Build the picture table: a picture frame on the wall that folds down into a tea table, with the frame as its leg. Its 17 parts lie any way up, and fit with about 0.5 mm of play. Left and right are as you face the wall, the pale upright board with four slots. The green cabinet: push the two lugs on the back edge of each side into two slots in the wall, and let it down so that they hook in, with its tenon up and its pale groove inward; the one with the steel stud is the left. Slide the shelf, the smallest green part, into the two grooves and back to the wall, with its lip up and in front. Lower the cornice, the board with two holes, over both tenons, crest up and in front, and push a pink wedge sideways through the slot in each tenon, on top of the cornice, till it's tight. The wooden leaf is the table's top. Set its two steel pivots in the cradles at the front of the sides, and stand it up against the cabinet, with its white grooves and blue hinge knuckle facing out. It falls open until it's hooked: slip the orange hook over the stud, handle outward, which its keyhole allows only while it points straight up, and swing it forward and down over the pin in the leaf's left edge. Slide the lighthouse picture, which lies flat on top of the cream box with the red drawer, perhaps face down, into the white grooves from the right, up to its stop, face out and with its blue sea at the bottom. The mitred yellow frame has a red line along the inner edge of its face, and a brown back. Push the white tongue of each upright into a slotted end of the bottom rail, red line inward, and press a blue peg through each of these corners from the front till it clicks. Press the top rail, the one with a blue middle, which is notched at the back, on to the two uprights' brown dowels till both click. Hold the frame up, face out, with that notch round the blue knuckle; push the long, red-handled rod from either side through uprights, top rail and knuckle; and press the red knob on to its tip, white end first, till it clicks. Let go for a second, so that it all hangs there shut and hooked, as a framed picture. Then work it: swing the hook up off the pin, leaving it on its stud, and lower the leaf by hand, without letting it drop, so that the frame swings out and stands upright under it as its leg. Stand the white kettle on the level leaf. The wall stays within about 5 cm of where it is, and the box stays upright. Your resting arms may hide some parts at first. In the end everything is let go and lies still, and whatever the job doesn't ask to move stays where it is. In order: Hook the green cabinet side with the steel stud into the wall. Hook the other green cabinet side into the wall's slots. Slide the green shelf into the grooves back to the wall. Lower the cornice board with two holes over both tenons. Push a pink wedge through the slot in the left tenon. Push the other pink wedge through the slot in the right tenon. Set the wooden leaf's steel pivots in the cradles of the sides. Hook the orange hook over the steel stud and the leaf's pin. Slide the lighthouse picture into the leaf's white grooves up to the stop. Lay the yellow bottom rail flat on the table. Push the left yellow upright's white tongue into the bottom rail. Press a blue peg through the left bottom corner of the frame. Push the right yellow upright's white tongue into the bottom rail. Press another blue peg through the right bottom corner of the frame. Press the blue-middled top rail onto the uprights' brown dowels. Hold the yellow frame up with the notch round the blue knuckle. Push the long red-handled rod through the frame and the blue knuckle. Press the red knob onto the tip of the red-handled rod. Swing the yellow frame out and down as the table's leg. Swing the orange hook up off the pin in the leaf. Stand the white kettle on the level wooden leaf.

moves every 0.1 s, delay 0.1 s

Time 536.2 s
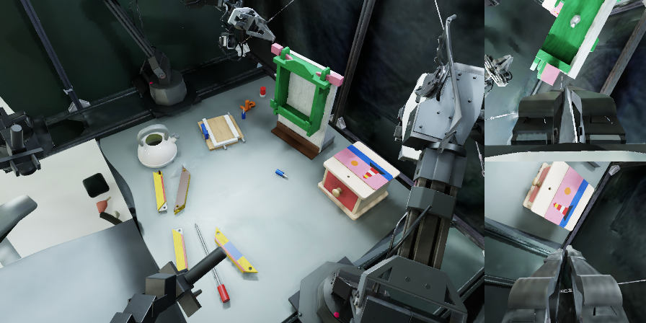C549 R574609362516589543533454583000 L520616469570530435452453426000

R503497506
R503497506
R503497506
R503498506
R504498506
R504498506
R503498506
R503498507
R504497506
R504498506 L489496509501501500514
R504498506 L480490519501502499508
R503498506 L473487525501502499500
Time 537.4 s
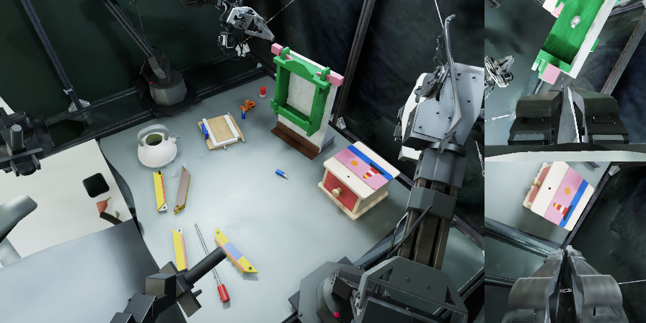C549 R574609362517589543532454583000 L517614471569530435450455426009

R503498506 L475497511506508499500
R503497506 L478507494511514498500
R503497506 L482511481514518496500
R503498506 L486512477514519496500
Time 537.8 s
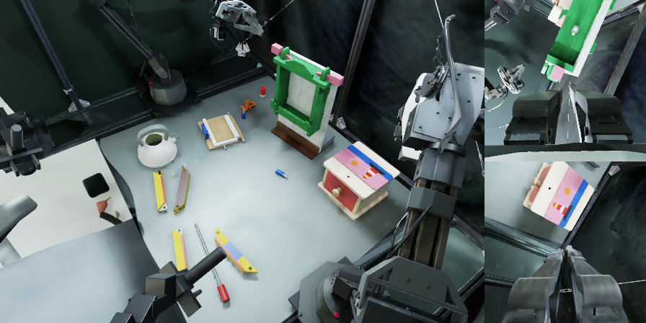C549 R574609362517589543532454583000 L509615473562536430441464428007

R504498506 L488513474513520496500
R503498506 L487513474513521495500
R504498506 L487513476513521495506
R503498506 L486512477513521495506
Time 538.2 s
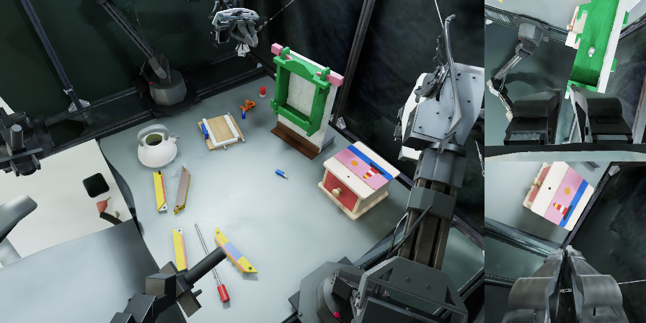C549 R574609362517589543532454583000 L505621465546545424423478440008

R504498506 L486513477512521494506
R504497506 L486513477512522494500
R504498506 L486514478511522494500
R503498506 L486513479511522493500
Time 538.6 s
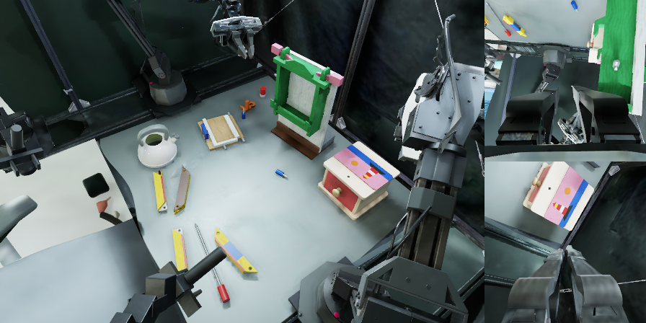C549 R574609362517589543532454583000 L501626458530554422409490459014

R503498506 L485514480510522493500
R503498506 L485514480510522493500
R504498506 L484515481509522494505
R503498506 L483514482509523493505
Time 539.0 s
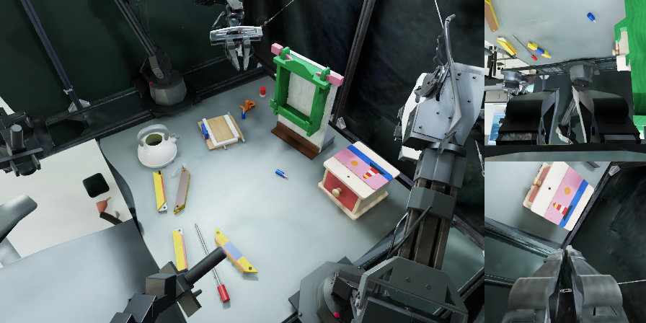C549 R574609362517589543532454583000 L496632451514562423402500483016

R504498506 L483513483509523493505
R503498506 L483513484508523493500
R504498506 L483513484507523493500
R504498506 L483514485507523493500
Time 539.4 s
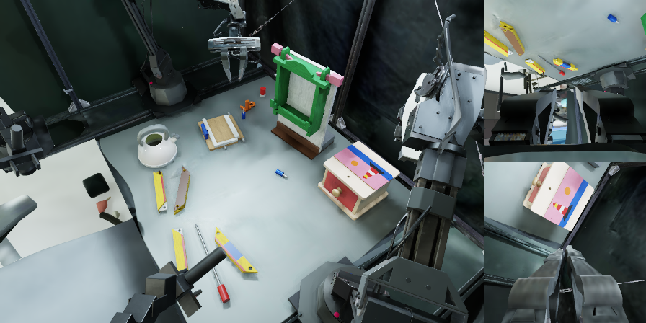C549 R574609362517589543532454583000 L491637446499569428401508510020

R504498506 L483514486507523493500
R503498506 L483513487507524493500
R503498506 L483512488506524493505
R503498506 L483513488506524493505
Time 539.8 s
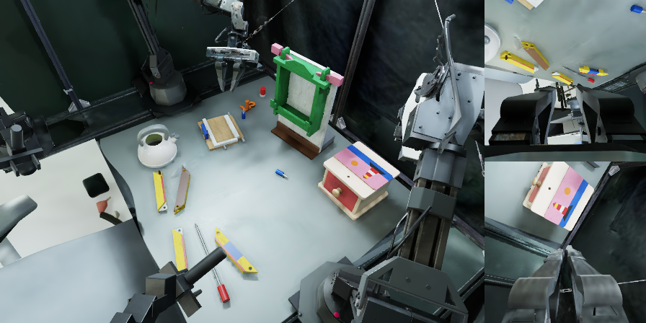C549 R574609362517589543532454583000 L485642441485575436408513537022

R503498507 L483512489505524493500
R504498506 L483513490505524493500
R503498506 L483512491505524494500
R504498506 L484512491505524494500
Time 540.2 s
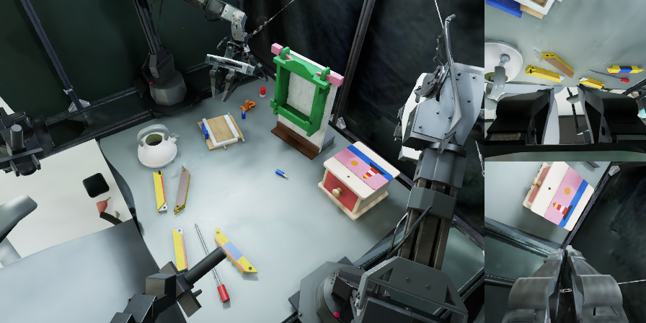C549 R574609362517589543532454583000 L479648438473580447423515562025

R504498506 L484511492504525494505
R504498506 L484512492504525494505
R504499506 L484511493504524494505
R504498506 L484511494503524494500
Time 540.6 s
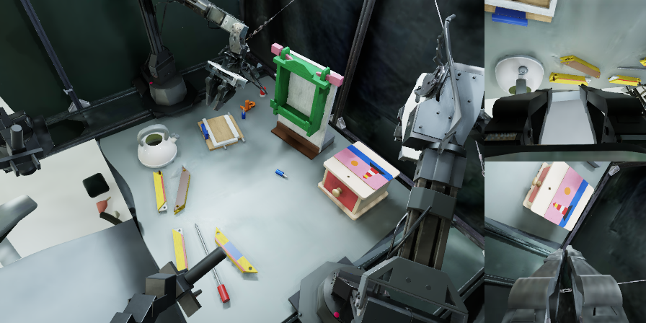C549 R574609362517589543532454583000 L474653435464584460444515581030

R503499506 L484511495503525494500
R503499505 L485511495503525495500
R503499505 L485510495503525495500
R502499505 L486510496503525495500
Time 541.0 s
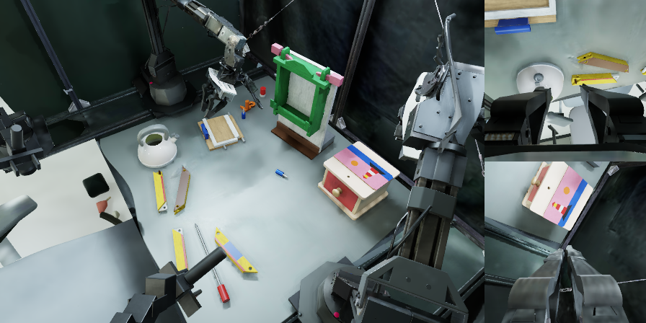C549 R575609362517589543532454583000 L469657433459587474470514594031

R502499505 L487510497503525495500
R503500505 L487510497502525496500
R502500505 L488509497502525496500
R502500505 L489509497502525496500
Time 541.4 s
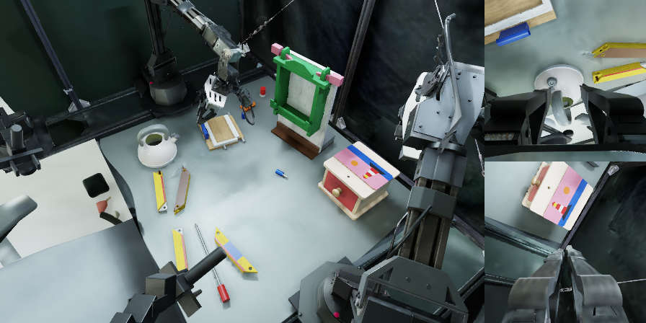C549 R575609362517589543532454583000 L464662432456589489499511599031

R503500505 L489509498502526496500
R502500506 L489508498502525497500
R502499505 L493504498502517497500
R502500505 L494502498501515497500
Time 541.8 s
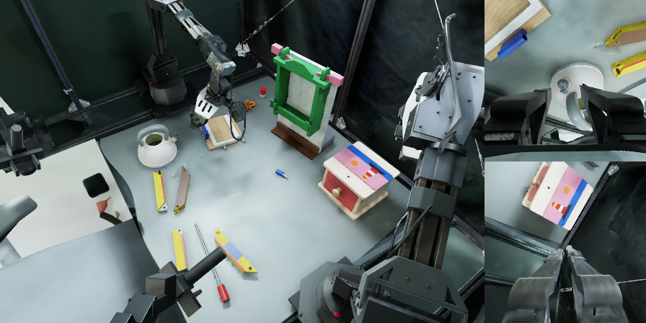C549 R575609362517589543532454583000 L460666431457590504525508597031

R502499505 L496503498501515497500
R502499505 L495503498501516498500
R502500505 L496500498500512498500
R502499505 L496501499500512498500
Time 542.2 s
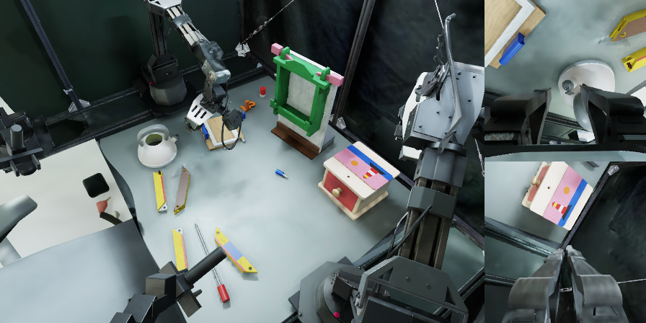C549 R575609362517589543532454583000 L458668431459590512539506592031

R502500505 L497502498500514498500
R502500505 L496502498501516498500
R502500506 L496501498501513498500
R502500505 L498498498500507498500
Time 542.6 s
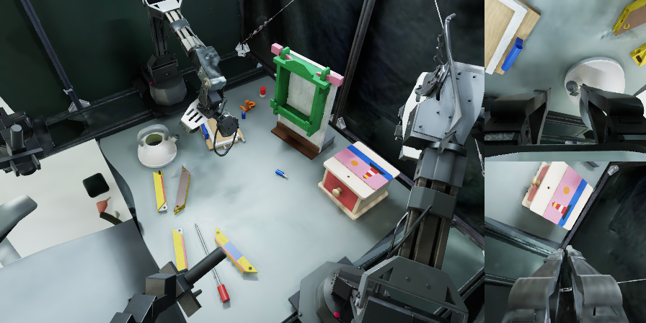C549 R575608362517589543532454583000 L457670431461590519552504585031

R502500505 L500497499499504498500
R502500505 L502497499499502498500
R503499505 L501497499499502498500
R503500505 L501496499499502499500
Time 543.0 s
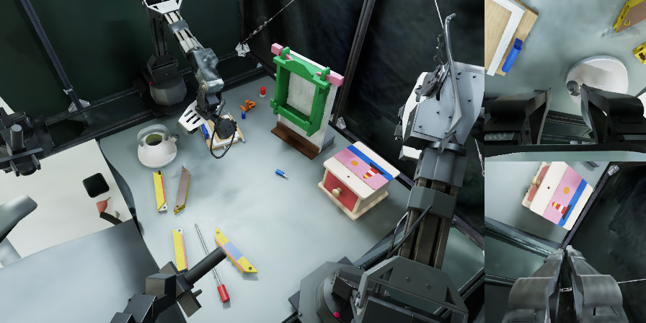C549 R575609362517589543532454583000 L457670431462590520553503585031

R502500504 L501497499
R501499504 L501497499
R501499503 L501496499498502498500
R501499503 L501496499498502498500
R502499503 L501496499499502498500
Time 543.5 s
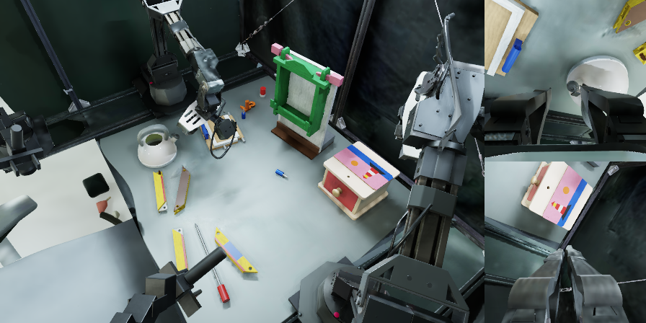C549 R575609362517589543531454583000 L457670431462590520553503585031

R502499503 L500496500499503499500
R502499503 L500496500
R502500503 L501495499
R502499503 L501496499
R501499502 L501496499
R501499502 L501496499
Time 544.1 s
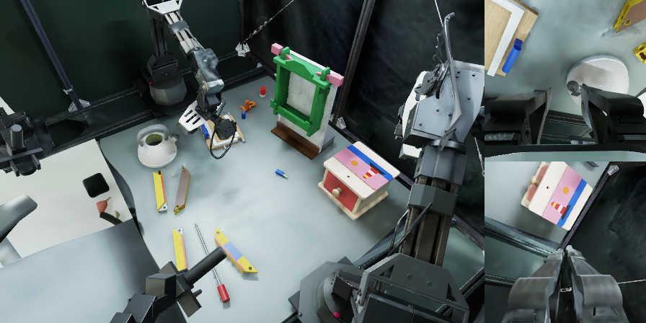C549 R575608363517589543531454583000 L457670431462590520554504584031

R501499502 L500496499
R501500502 L501496498498501498500
R501500502 L501496498
R501499502 L501496499
R501499502 L501496500
R501499502 L501495499
R501499502 L501496500
R501499502 L501496500
R501500502 L499499499500510498500
L496503500501518498500
R501500502 L494506498502524498500
R501500502 L494506498503525499500
R501500502 L497506499503525499500
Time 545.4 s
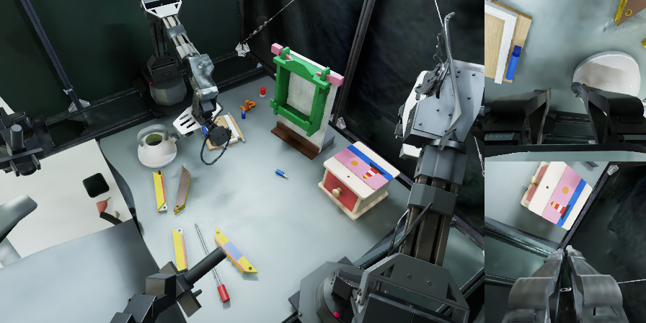C549 R575608363517589543531454583000 L455673431468589531571502570031

R501500502 L499506500503525499500
R501500502 L507508503503525499500
R501500502 L513509507503524499500
R501500502 L519506511502516499500
